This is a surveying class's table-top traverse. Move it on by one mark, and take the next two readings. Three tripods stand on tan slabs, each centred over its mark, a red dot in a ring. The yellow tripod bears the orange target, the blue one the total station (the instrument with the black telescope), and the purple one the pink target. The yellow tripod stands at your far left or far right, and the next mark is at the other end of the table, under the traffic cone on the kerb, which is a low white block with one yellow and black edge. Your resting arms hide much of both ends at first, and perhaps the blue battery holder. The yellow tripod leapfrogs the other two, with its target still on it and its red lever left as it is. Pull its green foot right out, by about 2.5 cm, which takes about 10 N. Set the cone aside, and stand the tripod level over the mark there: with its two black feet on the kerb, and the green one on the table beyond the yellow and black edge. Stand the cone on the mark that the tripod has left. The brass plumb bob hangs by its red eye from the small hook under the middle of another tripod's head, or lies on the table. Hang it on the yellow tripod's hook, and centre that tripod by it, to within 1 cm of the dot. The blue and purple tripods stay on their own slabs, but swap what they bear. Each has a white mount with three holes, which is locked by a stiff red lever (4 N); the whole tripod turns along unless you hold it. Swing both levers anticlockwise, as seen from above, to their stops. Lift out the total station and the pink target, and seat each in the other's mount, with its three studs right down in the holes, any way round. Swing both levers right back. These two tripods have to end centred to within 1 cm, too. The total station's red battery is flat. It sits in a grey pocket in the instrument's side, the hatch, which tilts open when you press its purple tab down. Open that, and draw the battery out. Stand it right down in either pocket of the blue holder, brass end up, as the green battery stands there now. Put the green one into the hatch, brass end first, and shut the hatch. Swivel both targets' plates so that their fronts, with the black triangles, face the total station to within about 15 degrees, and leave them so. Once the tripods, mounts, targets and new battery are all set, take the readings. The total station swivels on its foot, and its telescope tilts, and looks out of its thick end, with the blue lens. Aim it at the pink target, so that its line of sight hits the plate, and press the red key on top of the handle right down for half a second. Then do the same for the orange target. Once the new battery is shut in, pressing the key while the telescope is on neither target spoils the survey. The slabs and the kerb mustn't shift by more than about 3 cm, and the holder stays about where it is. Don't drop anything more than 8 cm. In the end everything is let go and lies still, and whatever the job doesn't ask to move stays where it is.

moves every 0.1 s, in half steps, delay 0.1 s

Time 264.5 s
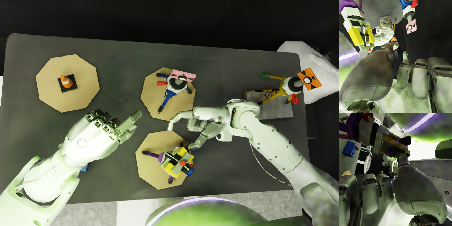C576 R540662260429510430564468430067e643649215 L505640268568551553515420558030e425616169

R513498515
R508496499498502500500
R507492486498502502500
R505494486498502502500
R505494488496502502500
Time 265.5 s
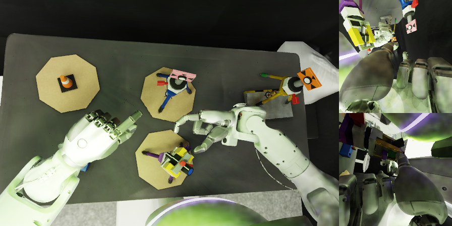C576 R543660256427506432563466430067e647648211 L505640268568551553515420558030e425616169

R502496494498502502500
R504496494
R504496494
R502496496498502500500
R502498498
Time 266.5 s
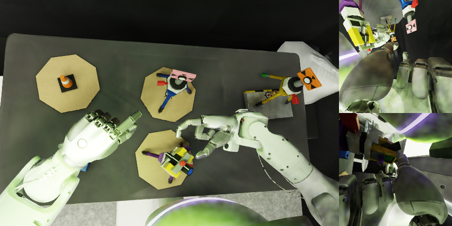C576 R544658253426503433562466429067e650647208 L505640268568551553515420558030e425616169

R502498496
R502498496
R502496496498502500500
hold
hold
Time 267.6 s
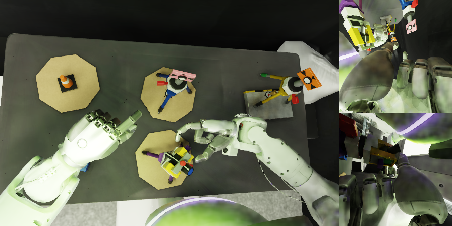C576 R543659250425500434562466429067e650648207 L505640268568551553515420558030e425616169

R486506497
R488500505
R489498515500494500500
R488500523500488500500
R491498515500490502500
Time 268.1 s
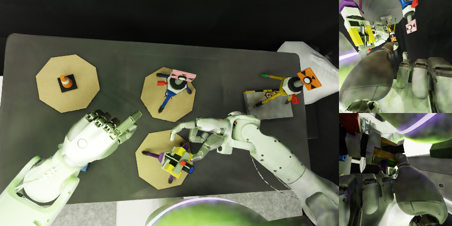C576 R539660252428499430566466433067e646650210 L505640268568551553515420558030e425616169

R487498513500490502500
R481500517500488500500
R485498511502490500500
R483498509502490500500
R477498510500488500500
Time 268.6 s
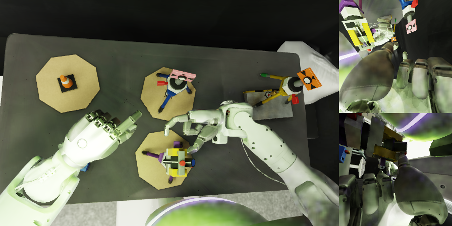C576 R536660256434499425571467438067e639651216 L505640268568551553515420558030e425616169

R481498507500492500500
R482498505500492500500
R480498505500488500500e478488533
R480496503500490502500e482484531
R482498501500492500500
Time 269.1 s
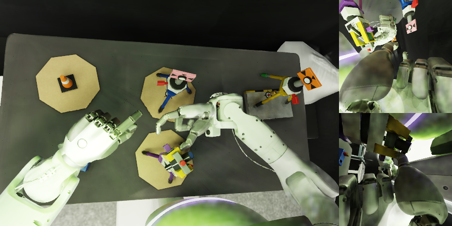C576 R530660258442499419577467445067e632650223 L505640268568551553515420558030e425616169

R482500497500492500500
R484498497502492500500
R486498497500494500500
R486498497500494500500
R488500495500494500500e491488517
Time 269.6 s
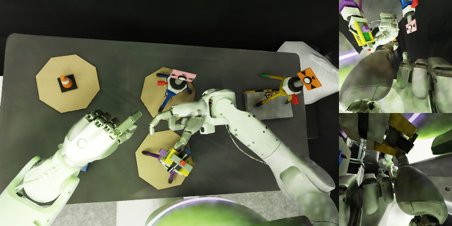C576 R526660257447499415580467450067e627649227 L505640268568551553515420558030e425616169

R490500495500494500500e493486516
R492500497
R490498495500496500500
R490498495
R494498496500496500500
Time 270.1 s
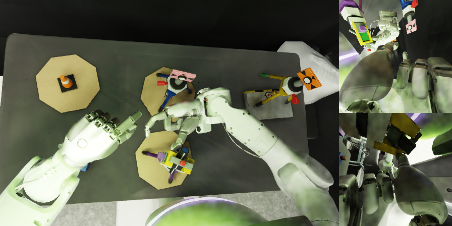C576 R523659256451500413582467453067e625648230 L505640268568551553515420558030e425616169

R494500498
R494500496500496502500
R494500496e497488512
R494500496500496500500e499486512
R496500498
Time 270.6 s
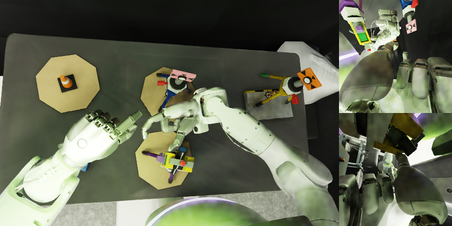C576 R522660255453499412584468456067e623647231 L505640268568551553515420558030e425616169

R494500494
R494500496500496500500
R494500496
R492498493500496500500
R494500496
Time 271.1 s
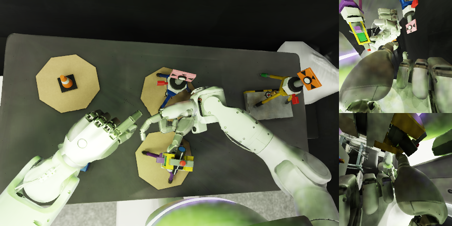C576 R521660254455499411585467458067e622646232 L505640268568551553515420558030e425616169

hold
hold
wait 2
R505494508500498496500
R509490519500496494500
R508488523
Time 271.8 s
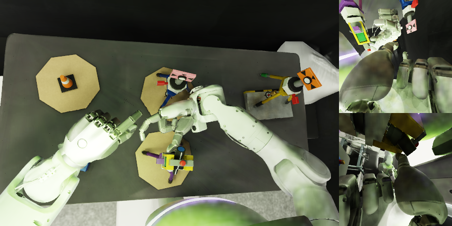C576 R521659255457500410585466460067e621645233 L505640268568551553515420558030e425616169

R509488521
R507484517506502494500
R503480508513504491500e523472512
R503480508515506491500e525468514
R503482508513504491500
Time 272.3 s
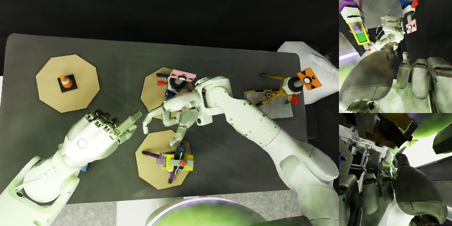C576 R523654259456508410583464456067e623640236 L505640268568551553515420558030e425616169

R510480507515502489500
R514480507517500487500
R514484505515498487500
R512488499515496489500e517454515
R508490495515496489500e517450517
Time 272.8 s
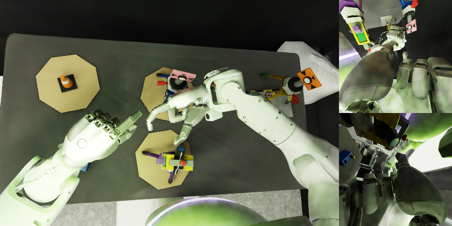C576 R525650260458525413579462451067e628633238 L505640268568551553515420558030e425616169

R506490494515496489500
R507490492515496489500
R507490490517496487500
R508494495511498491500e512464507
R508498499504498496500e508466507
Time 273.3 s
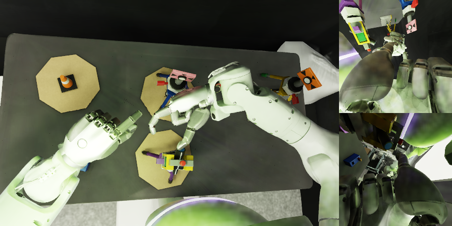C576 R527648258465541416577460449067e631624241 L505640268568551553515420558030e425616169

R506498502504498498500
R506498500504498496500
R508498499504498496500
R506498498
R504498500504498498500e504472504
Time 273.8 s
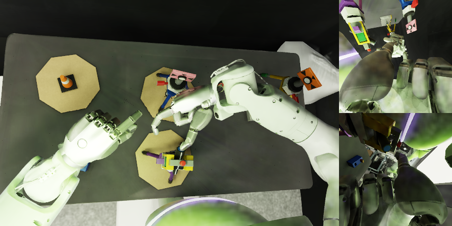C576 R529647258468545417576460449067e633619242 L505640268568551553515420558030e425616169

R506498500504498496500e504466506
R506496500504498496500
R506498498504498498500
R506498498504498498500
R506498500e504476502
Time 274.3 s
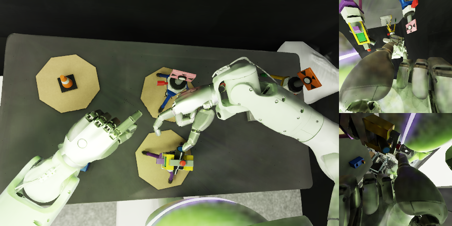C576 R530647257471549418577460449067e633615243 L505640268568551553515420558030e425616169

Re502478502
hold
hold
hold
hold
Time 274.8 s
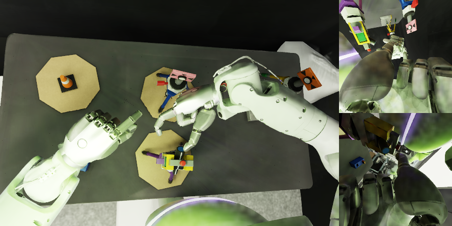C576 R531646257472550418577460449067e634612243 L505640268568551553515420558030e425616169

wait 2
R497506492
R493512483502500498500
R493514481
R495512482
R497508490
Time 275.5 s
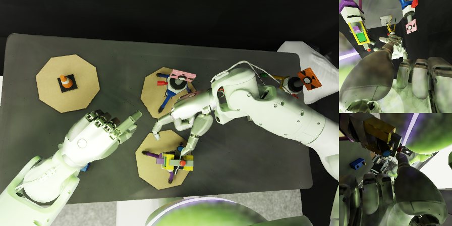C576 R529649254472551419576460449067e634612243 L505640268568551553515420558030e425616169

R500508500e500488502
R500512504e498488504
R499512510
R501510514
R501508512
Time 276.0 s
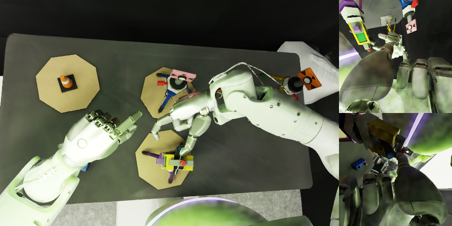C576 R529651255472551419576460449067e633612243 L505640268568551553515420558030e425616169

R499508508
R499508508
R501510508
R502510506
R500508506
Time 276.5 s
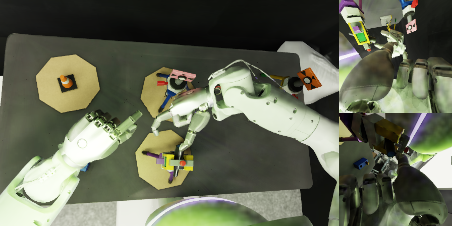C576 R529653258472551419576460449067e632612244 L505640268568551553515420558030e425616169

R500508504
R500506504
R500506504
R500506502
R502506502
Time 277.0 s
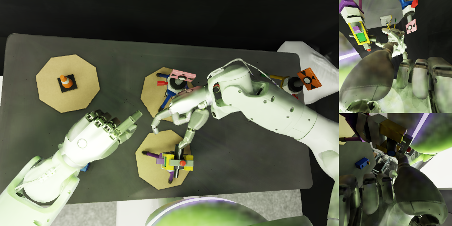C576 R529655259472551419576460449067e631613244 L505640268568551553515420558030e425616169

R502506504
R500508504
R500508502
R500506502
R500506504
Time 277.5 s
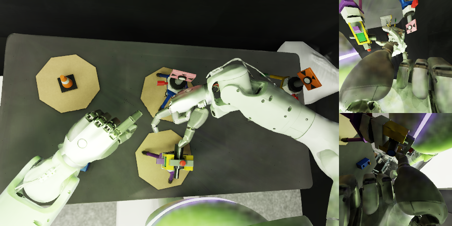C576 R530656260472551419576460449067e630614244 L505640268568551553515420558030e425616169

R500506504
R500506502
R500504500
hold
hold
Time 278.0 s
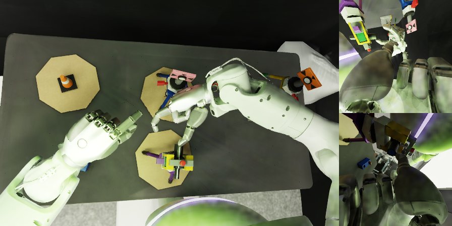C576 R530657261472551419576460449067e629614244 L505640268568551553515420558030e425616169

hold
hold
R500504502
R500506502
R500508502
R500504500
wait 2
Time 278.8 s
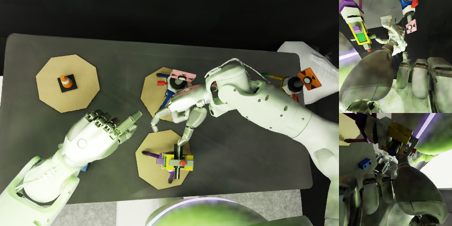C576 R530659261472551419576460449068e629614245 L505640268568551553515420558030e425616169

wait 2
R501490508
R503480514
R501486510
R503490510
R507484517
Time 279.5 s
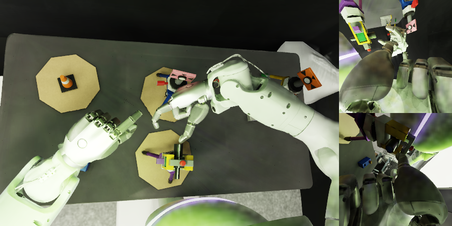C576 R530656263472551419576460449068e629613245 L505640268568551553515420558030e425616169

R505488512
R498488494504498498500
R495484482510494497500
R497484486508494499500
R501484488510494497500
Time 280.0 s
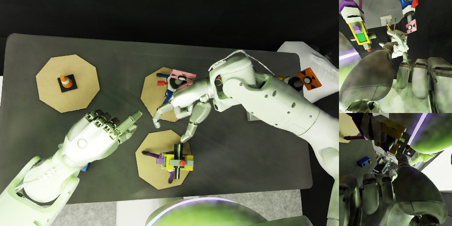C576 R530652263475555420577461449068e629611245 L505640268568551553515420558030e425616169

R501480486514492495500
R501484488510494495500
R505484488511494493500
R507478486513492493500
R505482490510492495500
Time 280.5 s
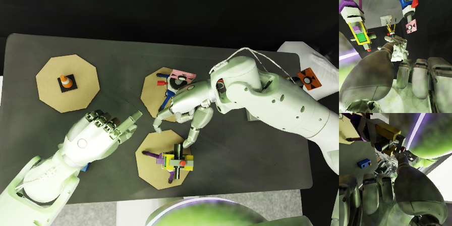C576 R531647259484565426579463450068e630605245 L505640268568551553515420558030e425616169

R503484488513492493500e498462502
R501480482517490489500e496452500
R499484488515492491500
R497492488510494495500
R497494486508496497500
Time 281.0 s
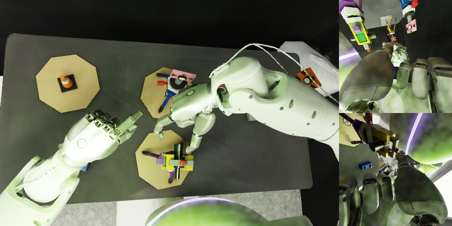C576 R531643256493574433579464451068e630597245 L505640268568551553515420558030e425616169

R495494488506496496500e494470500
R495494492506496496500e492466499
R497496490506498498500
R497498490504498498500
R497498492
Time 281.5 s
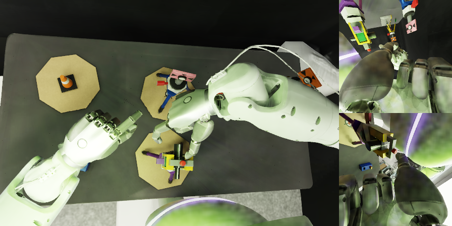C576 R530642253497578437580464451068e629592245 L505640268568551553515420558030e425616169

R497498492504498498500
R497498492e494474498
R496498494502498498500e492472497
R498498496
R498500494502498500500
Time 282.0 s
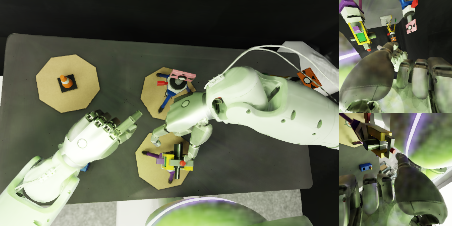C576 R529641251499580439580465452068e628588244 L505640268568551553515420558030e425616169

R499500492
R498500494502498498500
R498498494e494480498
R498498494504498498500e494478498
R496498494
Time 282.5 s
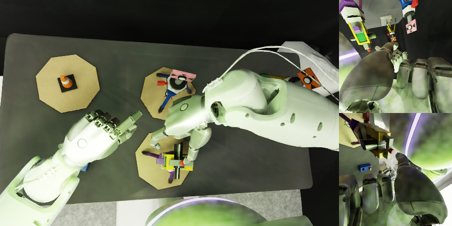C576 R529641249500581441581465452068e627586244 L505640268568551553515420558030e425616169

R496500494
R496500494502498500500
R498500496
hold
hold
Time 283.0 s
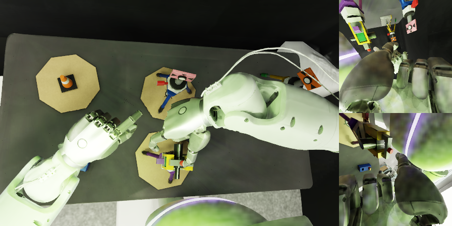C576 R528641248501582442581466453068e626585244 L505640268568551553515420558030e425616169

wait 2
R500504500
R500508500
R500510500
R500508498
R500508498
R500508500500502498500
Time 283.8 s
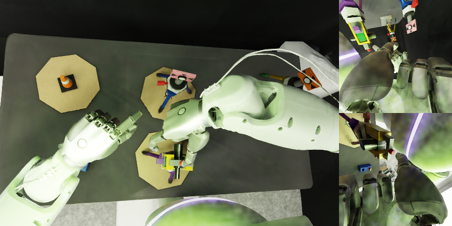C576 R528643248501582443581466452068e626586244 L505640268568551553515420558030e425616169

R500506500
R500504498
R500506498
R500506500
R502506500
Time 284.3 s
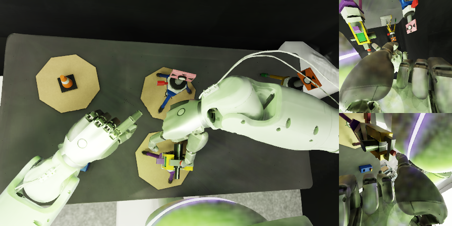C576 R528644248501582443580465452068e626586244 L505640268568551553515420558030e425616169

R502508498
R500506498e498492500
R500506500e496492500
R500506500
R500506500
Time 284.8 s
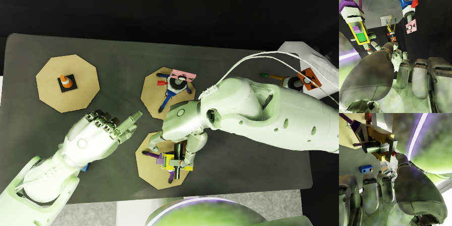C576 R528646248501582443580465452068e626585244 L505640268568551553515420558030e425616169

R502504500
R502504500
R502504500
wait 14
R500494500
R500484502
R500476500
R498476500
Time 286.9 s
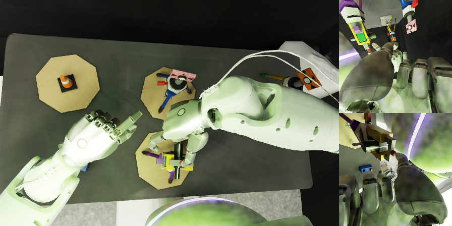C576 R528644248501582443580465452068e626585244 L505640268568551553515420558030e425616169

R503486508498502498500
R511496515496504496500
R513500517494506496500
R511498517494506496500
R513506515494506494500
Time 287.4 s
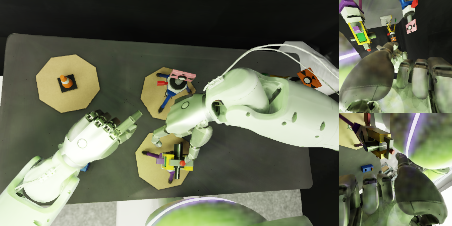C576 R530641251501580441578462450068e626583244 L505640268568551553515420558030e425616169

R513512513494506494500
R513514513496506496500e496488498
R513514513496506496500e496486498
R511516513496506496500
R511520509494506496500
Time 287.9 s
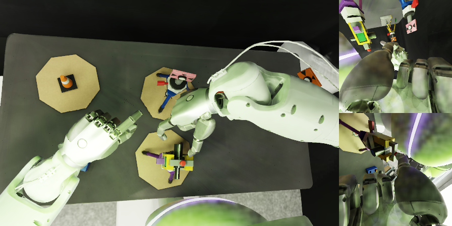C576 R533644255501578437573456447068e626582243 L505640268568551553515420558030e425616169

R506512504496504496500
R506512506498502496500
R508516507496504496500
R508512505e494490500
R506512504496502498500e492488499
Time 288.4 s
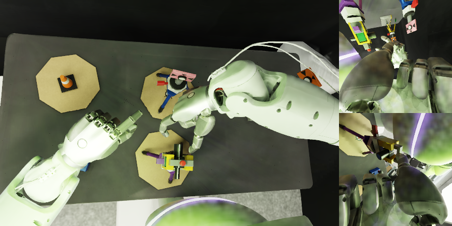C576 R536648257502576435569452446068e626584244 L505640268568551553515420558030e425616169

R504512504496504498500
R504514502496504496500
R502512504
R502512502498502498500
R504512502498504498500
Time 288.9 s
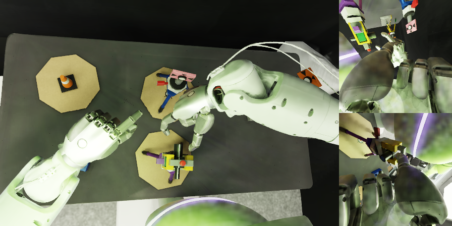C576 R536652258502574433566449445068e624583244 L505640268568551553515420558030e425616169

R504510502
R504508502498502498500e492492499
R504508502496502498500e490490499
R500506502
R500504500
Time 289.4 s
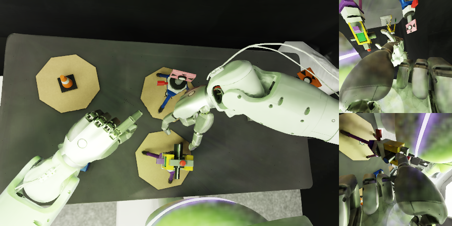C576 R537654259502573432564447445068e623582244 L505640268568551553515420558030e425616169

R502504500498502498500
R504506502
R504508500498502498500
R502506500
R502506500498502500500
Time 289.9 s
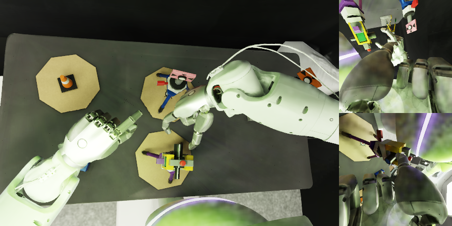C576 R538656259501572431562445444068e623583245 L505640268568551553515420558030e425616169

R502506500496502498500
R502506502e490492499
R502508500e492490499
R502504500498502500500
hold
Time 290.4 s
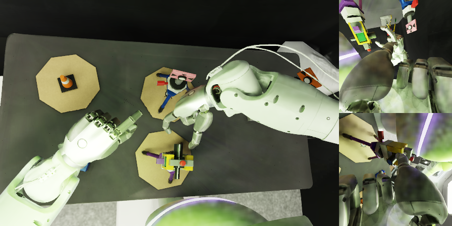C576 R538657259501571429561444445068e622582245 L505640268568551553515420558030e425616169

hold
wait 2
R500508496
R501514490
R501514486
R501514486
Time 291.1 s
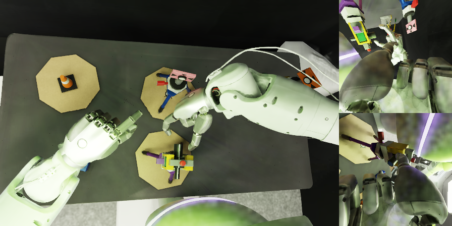C576 R539659258501570429561443445068e622583245 L505640268568551553515420558030e425616169

R501508488
R499500488
R505498488500508500500
R511500489500516500500
R511500491500518500500
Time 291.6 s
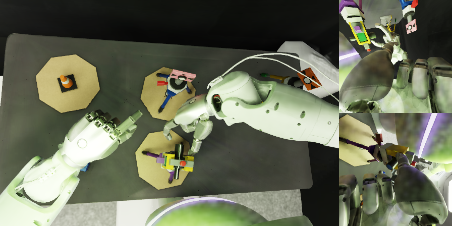C576 R540660254498570429558443442068e625583244 L505640268568551553515420558030e425616169

R511500493500516500500
R506500496500510500500
R504498496500508502500
R505498492500512502500
R507500492500512500500
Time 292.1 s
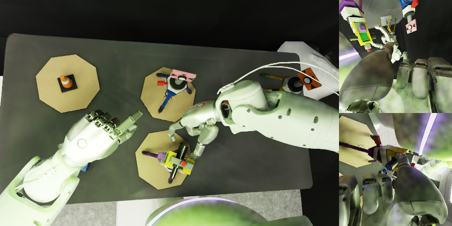C576 R542660252488570430550443435068e631581241 L505640268568551553515420558030e425616169

R505500492500510500500
R504500494500510500500
R504500494500510500500
R502498494500508500500
R502498496500508500500
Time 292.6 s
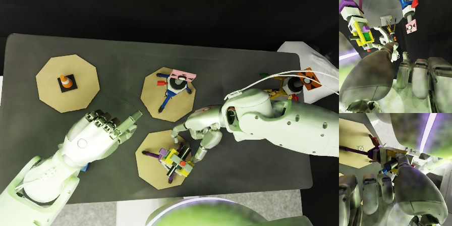C576 R543660251483570431544443431068e635581239 L505640268568551553515420558030e425616169

R502500494500508500500
R502500494500508500500
R502500494500508500500
R500500494500510500500
R500500494500510500500
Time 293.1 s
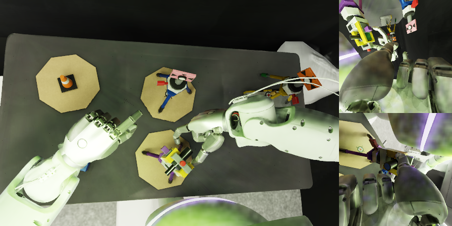C576 R544660249477570432539443428068e638581237 L505640268568551553515420558030e425616169

R502498494502508500500
R502498494500508502500
hold
hold
hold
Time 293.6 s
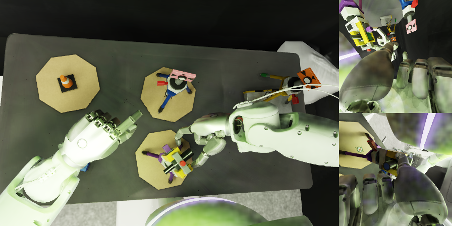C576 R544660248473570434534443425068e640581236 L505640268568551553515420558030e425616169

hold
hold
R500500496
R500500494
R500500494
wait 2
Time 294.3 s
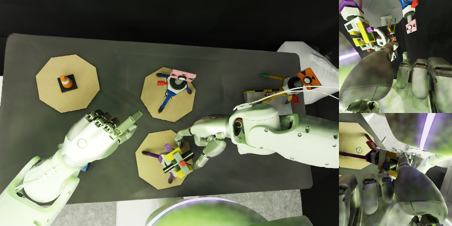C576 R544660247473570434535443425068e641580235 L505640268568551553515420558030e425616169

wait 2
R505496508502504498500
R511490515502508498500
R511486515
R509482515
R499478508
